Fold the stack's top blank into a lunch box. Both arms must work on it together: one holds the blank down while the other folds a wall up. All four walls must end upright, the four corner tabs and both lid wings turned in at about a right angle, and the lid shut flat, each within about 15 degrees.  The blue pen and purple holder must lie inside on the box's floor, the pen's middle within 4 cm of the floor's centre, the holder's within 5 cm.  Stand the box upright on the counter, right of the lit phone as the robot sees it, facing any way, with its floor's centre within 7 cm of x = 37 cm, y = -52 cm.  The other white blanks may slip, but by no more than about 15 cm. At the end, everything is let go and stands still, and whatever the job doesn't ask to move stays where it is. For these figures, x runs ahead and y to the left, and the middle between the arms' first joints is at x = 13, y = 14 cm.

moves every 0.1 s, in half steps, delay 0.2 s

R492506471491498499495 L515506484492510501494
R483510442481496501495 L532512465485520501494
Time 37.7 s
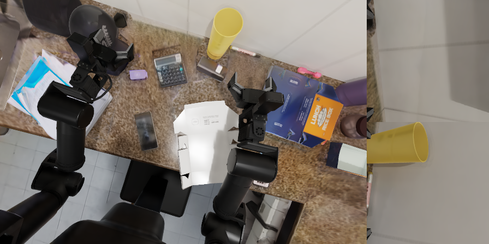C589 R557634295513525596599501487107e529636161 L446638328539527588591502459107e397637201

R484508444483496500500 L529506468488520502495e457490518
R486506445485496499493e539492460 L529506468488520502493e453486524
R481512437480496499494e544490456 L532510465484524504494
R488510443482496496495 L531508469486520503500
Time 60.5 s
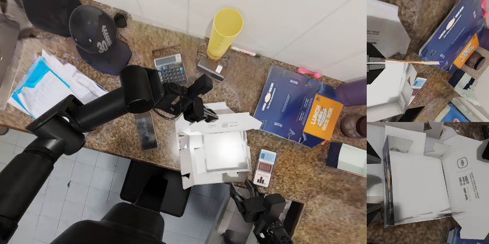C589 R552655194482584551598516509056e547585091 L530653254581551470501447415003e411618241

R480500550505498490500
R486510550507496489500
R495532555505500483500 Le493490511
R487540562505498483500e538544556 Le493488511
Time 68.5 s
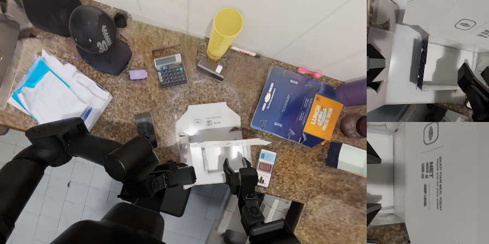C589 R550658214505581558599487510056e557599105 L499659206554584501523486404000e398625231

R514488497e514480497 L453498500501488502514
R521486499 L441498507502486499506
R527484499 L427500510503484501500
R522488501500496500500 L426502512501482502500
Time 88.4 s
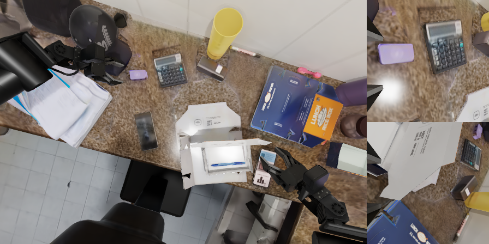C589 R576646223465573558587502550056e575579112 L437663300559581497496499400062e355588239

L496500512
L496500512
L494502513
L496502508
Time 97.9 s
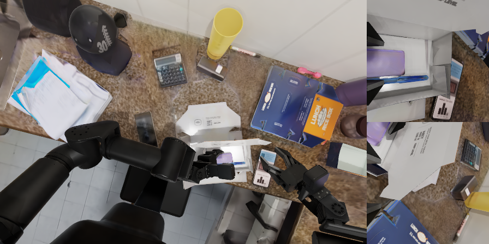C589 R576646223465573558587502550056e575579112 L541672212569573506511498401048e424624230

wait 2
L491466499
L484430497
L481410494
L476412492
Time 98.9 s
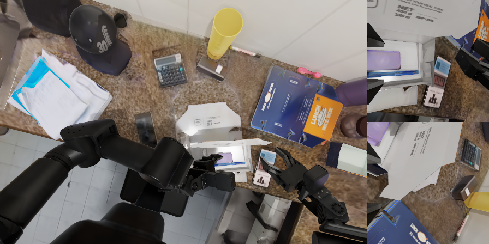C589 R576646223465573558587502550056e575579112 L536656211569572507511499401046e423624231

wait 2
L470500494488502496486
L442500487476502494486
L447504496482500496490
L448506504483500495483
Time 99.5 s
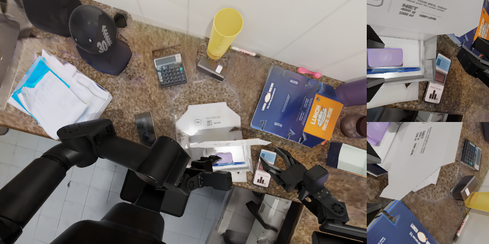C589 R576646223465573558587502550056e575579112 L532655209570571502509493401038e419624232

L438504510480502492485
L432510518483500495490
L433510520486500497488
L432508518485500495490
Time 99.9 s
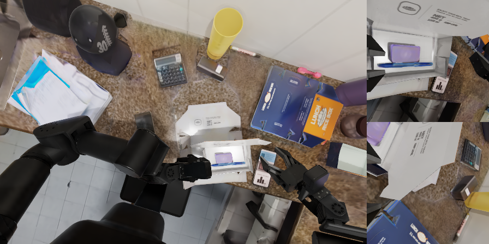C589 R576646223465573558587502550056e575579112 L522656209573568491507480402020e405625233

L434510524488498496493
R497506520 L440514535489498498491
R495514538 L447514547489500498493
R495512532 L463512543
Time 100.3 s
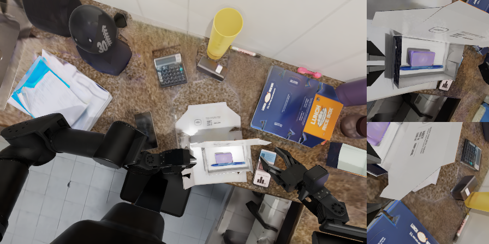C589 R576646224465573559587502550056e576579113 L508658213575564483506469405004e386621233

R496512531499498498500 L483516553
R495514540 L497516563
R495510534 L498514558
R479504495 L519500523
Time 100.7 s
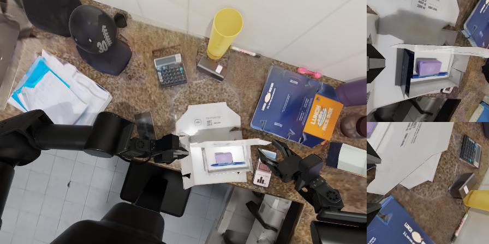C589 R575648231465573558587502550056e579579119 L502661221575563480505464407000e379617235

R462498465 L540490494
R464492449 L542480463
R479486444 L529476447
R476490445 L531478446
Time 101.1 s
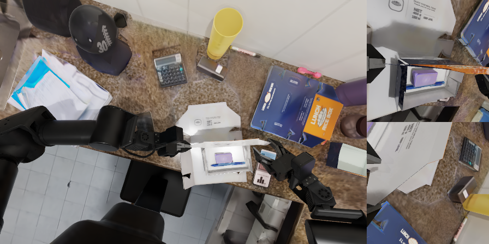C589 R570649229465573558586501551056e579579118 L506661225575563482506466406000e383617236

R464494449 L539482454e544528482
R452500467 L546484468e550526486
R444506480e475512477 L548484480
R479506467e467508467 L509484490499500498514
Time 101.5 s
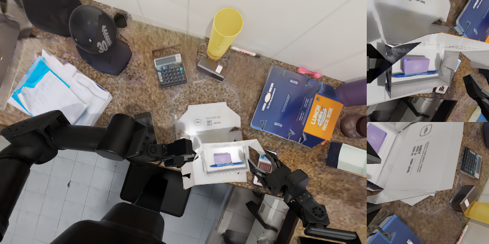C589 R564647220465573558586501550056e571580107 L512657217575563482506466406000e389621234

R517504447 L469480496499500498506
R539506443 L453486500
R529512457495514493500 L460490502500500500509
R518512472490524489500 L465492502500500500512
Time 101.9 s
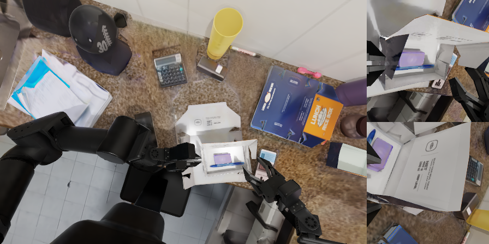C589 R562648212464573558586501551056e565581101 L512654215576563481505465406005e390622233

R506508483489528487492 L457490505500500500524
R506506487488528485492 L449488506500500500517
R503506490489526487490 L449488506500498500526
R502504495491522488494 L457490505500498500517
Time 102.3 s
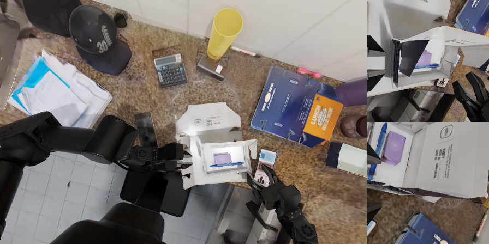C589 R566650207481580557593497536052e560580097 L504652215575563481505465406024e382619233

R501502497495516491500 L465492504500500500511
R497500499499508496500 L480496503
R500502500499508496500 L484496504500500500515e486498490
R501504497496510495500 L485494501498500501515e486498490
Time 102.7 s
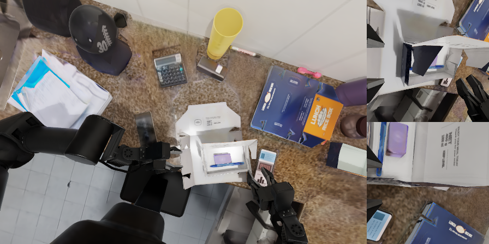C589 R567652205495584554597491523044e559583097 L496651216575563481505466406045e374615232

R497502499496508495500 L484496502500498500510
R498500501497508497500 L485496501
R499502498497508497500 L485496501
R500500500499508496500 L485496501
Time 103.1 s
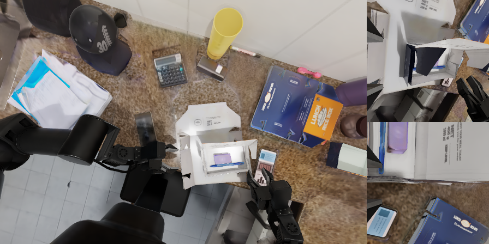C589 R568652204501585552598489517044e558586098 L493650216575563481506465406059e371614231

R499502498499506496500 L485496501
R498500501 L492498501
hold
hold
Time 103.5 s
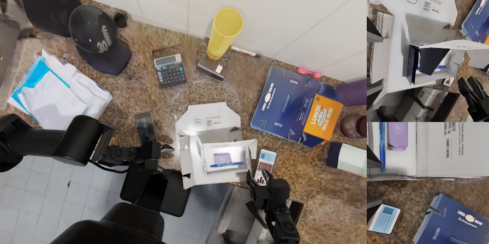C589 R568653204506586550598486512044e558589099 L490649216575563481506466406059e368613230

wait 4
R498524511501500502493
R496548525501498502493
R496562529499496503492
R495558527499496503495
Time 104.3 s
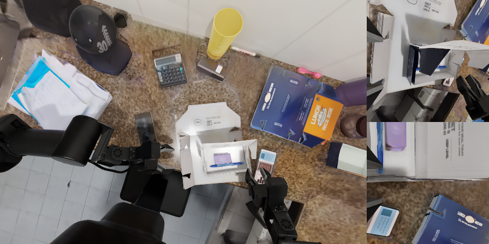C589 R568656206506586551598487512041e559590101 L490649216575563481506465406059e367613230

R499538520
R502522512500498500481
R503516509500498500481
R503510503498500501480
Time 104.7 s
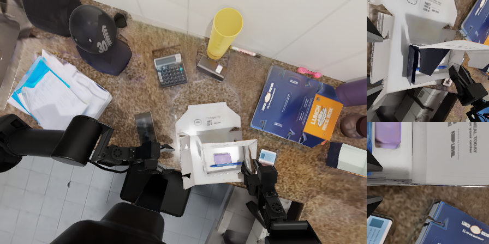C589 R567665210503586551598488514032e563593105 L490649216575563481506465406059e367613230

R503504501500500500489
R503500501499500498494
hold
hold
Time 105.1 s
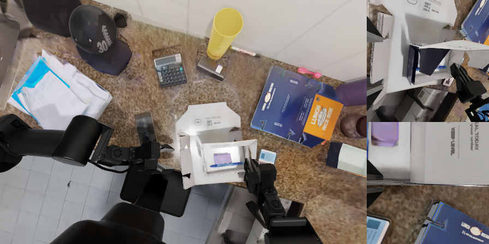C589 R567666211503586550598488514009e564594107 L490649216575563481506465406059e367613230

hold
hold
R500500500500500500492
R500500500500500500492
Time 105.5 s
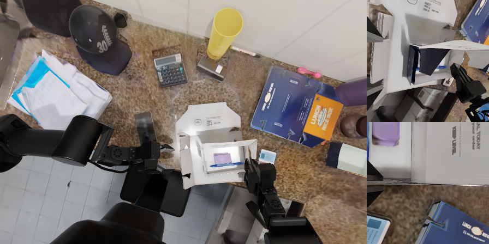C589 R567666211503587550598488514008e564594107 L490649216575563481506465406059e367613230

hold
hold
hold
hold
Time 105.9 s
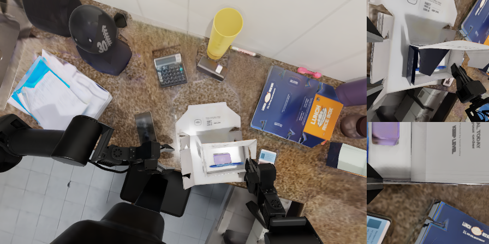C589 R567666211504587550598488514002e564593107 L490649217575563481506465406059e367613230

R511486500500500506498
R520474503499500515498
R531466504499502515498
R531464504499502515498
R521476505501502508498
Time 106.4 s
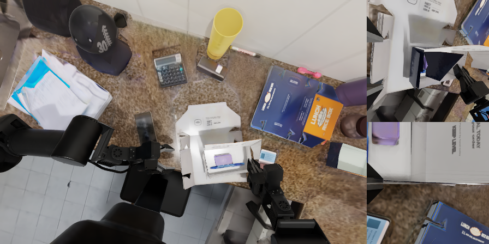C589 R568663211496587550599495515002e565593107 L490649217575563481506465406059e367613230

R516490503
hold
hold
hold
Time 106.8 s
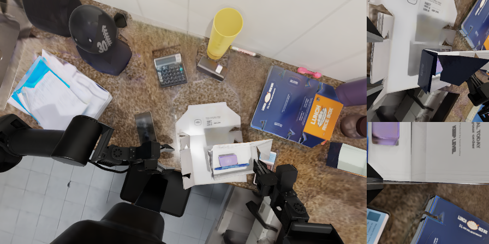C589 R571660212492586550599500514002e566591107 L490649217575563481506465406059e367613230

hold
R529500487500502500498
R555500476500504500498
R570502466499508498498
R543502478497506499498
R543502478497506499498
R554500474500504500498
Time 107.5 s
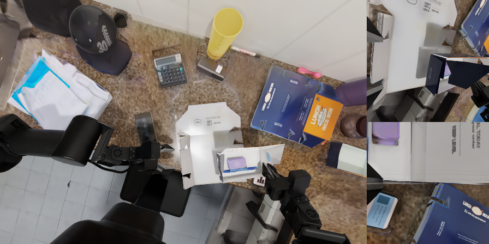C589 R580659208493586550599500512002e565589105 L490649217575563481506465406059e367613230

R571500468500506500498
R545502477
R543500478499506498498
R554500474500506500498
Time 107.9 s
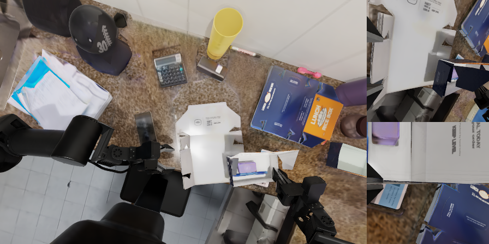C589 R591660203495587550600500509002e564586103 L490649217575563481506465406059e367613230

R570500466500508500498
R544500480
R544500480499504498498
R555500476500504500498
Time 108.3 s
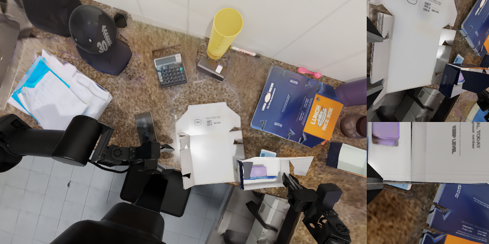C589 R601660198497587550600501505002e564585102 L490649217575563481506465406059e367613230

R571500468499508498498e501504504
R542500480e499508503
R541498485
R556498477503504501498
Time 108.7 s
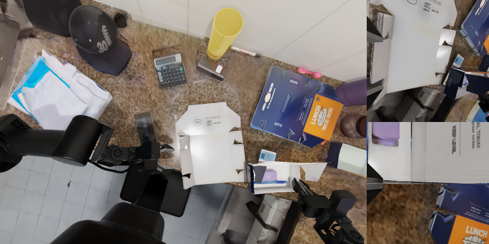C589 R611660193499587549600500502002e565584103 L490649217575563481506465406059e367613230

R574498469500508500498
R545498483
R544496486499504498498
R554498478502504499498
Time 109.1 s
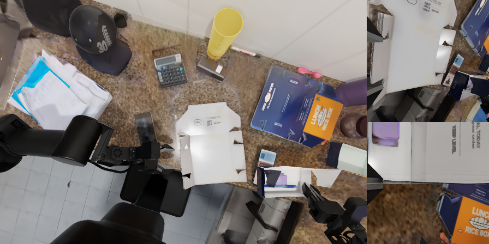C589 R622660187500587550600501498002e566584104 L490649217575563481506465406059e367613230

R570498470502506499498
R544498482
R543504484499504498498
R554508480500506500498
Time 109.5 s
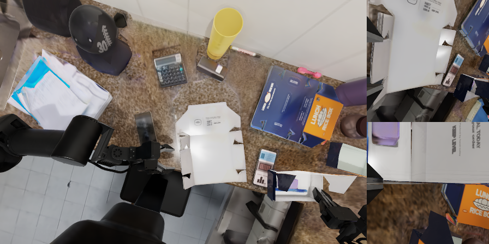C589 R633660183502586550600500495002e569583106 L490649217575563481506465406059e367613230

R567512473498508501498
R542506487
R534524494
R539546496e521522539
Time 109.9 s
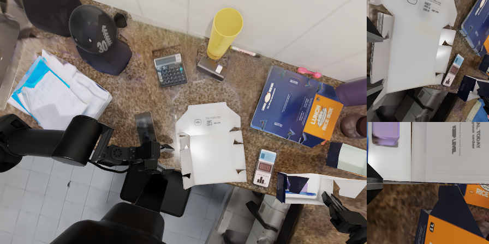C589 R643661178504587550600500491002e572584111 L490649217575563481506465406059e367613230

R546558492e526528552
R528544500
R510532505
R500522506
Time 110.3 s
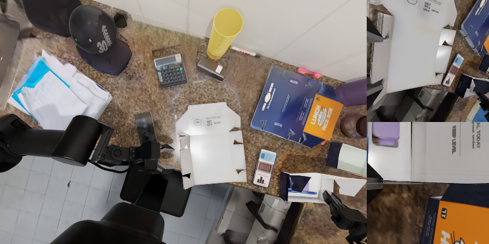C589 R651670176504587549600500491002e576587117 L490649217575563481506465406059e367613230

R501514504
R501506504502500499514
R501502502502500499510
R500502500500500500508
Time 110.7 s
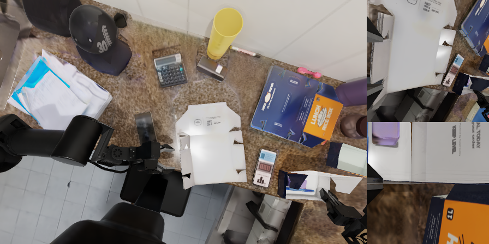C589 R651674177504587550600500491003e577589120 L490649217575563481506465406059e367613230

hold
hold
hold
R500500500500500500512
R500500500500500500512
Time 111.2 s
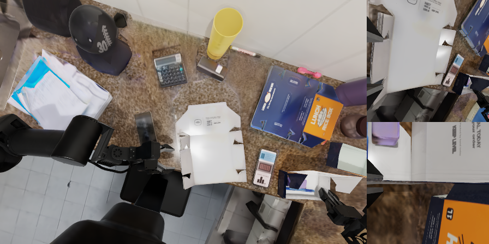C589 R651674177504587550600500491011e577589120 L490649217575563481506465406059e367613230

R500500500500500500509
hold
hold
hold
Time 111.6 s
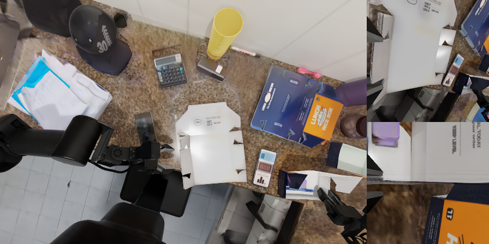C589 R651674177504587550600500491023e577589120 L490649217575563481506465406059e367613230

hold
R498466482
R496432461
R488412462499500498506
R479410472499500498506
R467408497499498498505
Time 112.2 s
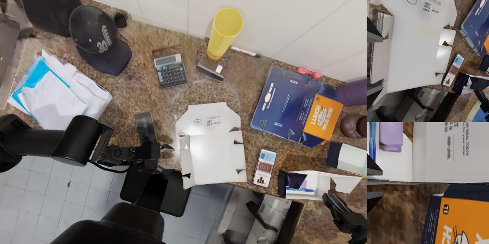C589 R650665173504586550600501491024e575585115 L490649217575563481506465406059e367613230

R463408509
R460408519
R462408518
R477444513
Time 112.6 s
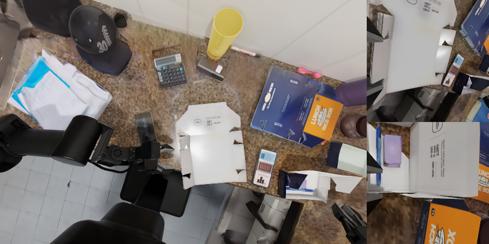C589 R644648173505587550600500491029e570580106 L490649217575563481506465406059e367613230

R493480505
hold
hold
hold
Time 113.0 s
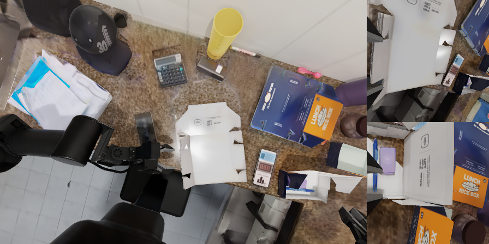C589 R641638175505587550600499491029e568577104 L490649217575563481506465406059e367613230

R488488526496500501500
R481476552492500503500
R479466571491498499500
R489478545
R487478545496498499500
R484474555494500500500
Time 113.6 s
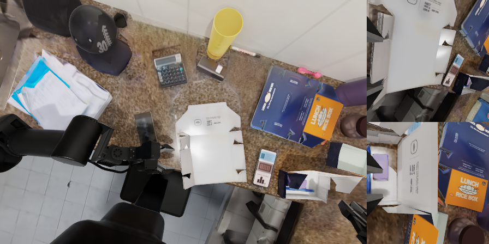C589 R637635183504589545600501490029e572575107 L490649217575563481506465406059e367613230

R479464576493496498500
R487476547
R487476545496498499500
R485474552492500501500
